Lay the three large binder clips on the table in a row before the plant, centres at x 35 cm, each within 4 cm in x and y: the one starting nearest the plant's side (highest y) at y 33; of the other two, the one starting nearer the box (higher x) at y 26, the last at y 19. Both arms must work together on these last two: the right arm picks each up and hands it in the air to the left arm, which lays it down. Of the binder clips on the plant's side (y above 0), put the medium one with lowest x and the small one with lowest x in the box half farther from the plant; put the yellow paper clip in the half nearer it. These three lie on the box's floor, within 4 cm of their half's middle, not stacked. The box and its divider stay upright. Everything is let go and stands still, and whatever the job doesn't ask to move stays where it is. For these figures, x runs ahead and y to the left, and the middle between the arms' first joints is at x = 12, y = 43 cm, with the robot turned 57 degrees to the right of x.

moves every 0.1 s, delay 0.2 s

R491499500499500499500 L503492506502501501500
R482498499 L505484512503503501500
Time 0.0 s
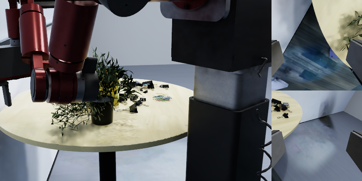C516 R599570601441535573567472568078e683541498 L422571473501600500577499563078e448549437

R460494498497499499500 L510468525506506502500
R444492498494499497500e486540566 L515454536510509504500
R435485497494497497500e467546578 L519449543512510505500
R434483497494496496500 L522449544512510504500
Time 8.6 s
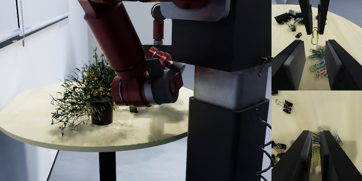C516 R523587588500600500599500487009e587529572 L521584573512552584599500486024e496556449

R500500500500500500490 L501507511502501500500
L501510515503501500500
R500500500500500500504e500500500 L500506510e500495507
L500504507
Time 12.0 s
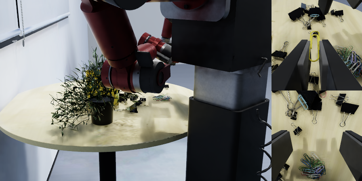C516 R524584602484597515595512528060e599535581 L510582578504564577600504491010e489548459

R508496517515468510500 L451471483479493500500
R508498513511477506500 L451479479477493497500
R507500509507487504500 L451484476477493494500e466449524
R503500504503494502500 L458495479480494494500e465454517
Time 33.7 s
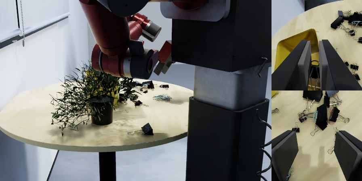C516 R526581608453586522554508584046e622544585 L482564583482565574595531495009e482539467

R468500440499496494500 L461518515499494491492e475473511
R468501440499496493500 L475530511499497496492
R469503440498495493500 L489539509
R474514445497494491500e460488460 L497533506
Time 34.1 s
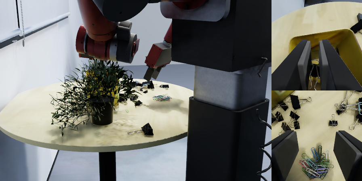C516 R513583582462591518551504586044e604542575 L461571590489569571599511505009e471528473

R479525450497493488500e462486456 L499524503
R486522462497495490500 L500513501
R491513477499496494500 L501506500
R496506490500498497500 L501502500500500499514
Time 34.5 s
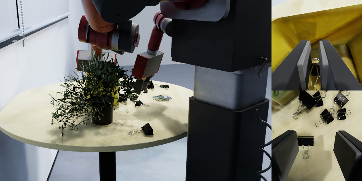C516 R503590561475596511544501590044e588536561 L459584593489570571599510505010e472522476

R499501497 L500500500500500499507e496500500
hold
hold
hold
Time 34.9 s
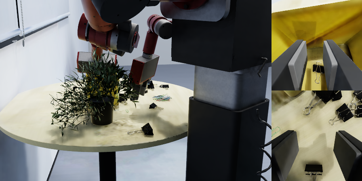C516 R502593557478597510542500591044e584534557 L460585593490570571599509505018e472521476

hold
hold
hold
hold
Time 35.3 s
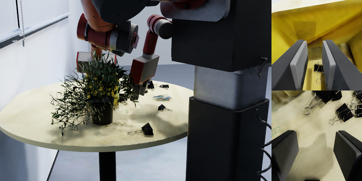C516 R502593557478597510542500591044e584534557 L459585593490570571599509505017e471521476

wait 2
R506494497 L500492498
R511489493 L501484496
R522484487 L502472492
R533480481 L502460490
R537499479 L501468492
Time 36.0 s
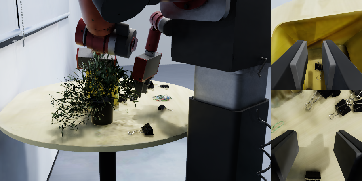C516 R505589555479597511542499591044e586536558 L460579591489570570599510505017e470524474

R538519479 L500478495e489502496
R530521484 L500490497e490499498
R519516490 L499497500
R509508495
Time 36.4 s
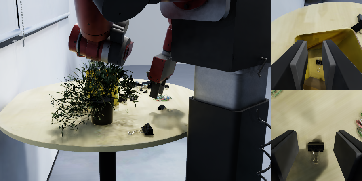C516 R520590546478597511542500591044e595545557 L460567588490570571599509505017e466528471

R503503499
hold
hold
R500503500
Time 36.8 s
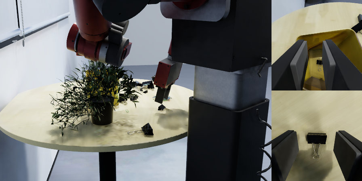C516 R523593545478597510542500591044e599548557 L460567588489570571599509505017e465527471

R499506501
R497512502500502500500
R496516502
R498513502
R499509502
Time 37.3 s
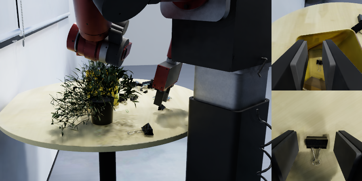C516 R522595545478597511543500590044e599549556 L460567588490570571599509505017e465527471

R499506501
R500504500
R500502500500501500474
R500501500500501500474
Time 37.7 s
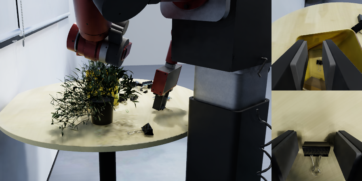C516 R521600546478597511544500590044e599549556 L460567588490570571599509505017e466527471

R500500500500500500489
R501500500500500500489
R501500500500500500489
R500497500
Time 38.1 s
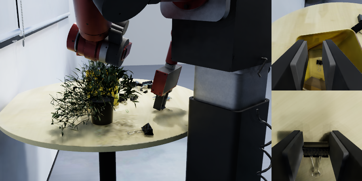C516 R521600546478597511545500589030e599549556 L460567588490570571599509505017e466527471

R500493500
R499486500
R499482500
R499485500
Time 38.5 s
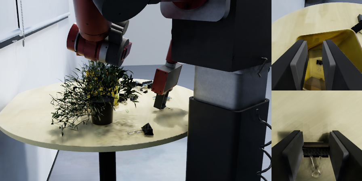C516 R522598546479597511545500590030e599549556 L460567588490570571599509505017e466527471

R499490500
R500495500
R500498500
hold
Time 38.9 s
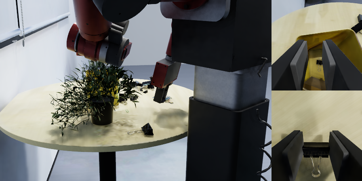C516 R522593546479597511545500590030e597548556 L460567588490570571599509505017e466527471

hold
R498498506499506499490
R497495512497512499490
R493490524495523497490 L504499492501501500507
R491487534493534495490 L509498485501501499507
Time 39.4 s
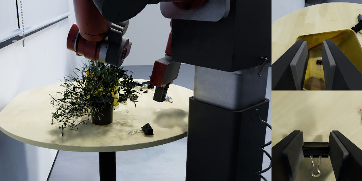C516 R521592548480597511550501586030e596546557 L460567588490570571599509505017e465528471

R489483538493538496490 L517498469502501497500
R488482540493539496490 L525495456503502495500
R488483539492538496490 L532499454504502495500
R489483538493536495490 L536501458504501496500
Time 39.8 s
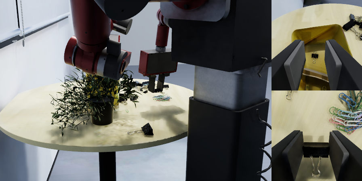C516 R518587562492599508587503550030e588538558 L466564579493568573600506504023e465537464

R492487528495526496490 L543507469504501497500
R494490517497516498490 L549511479505502497500e541529476
R497495508499507500490 L555515487506501498500e553526478
R499498502 L560519493506500498500
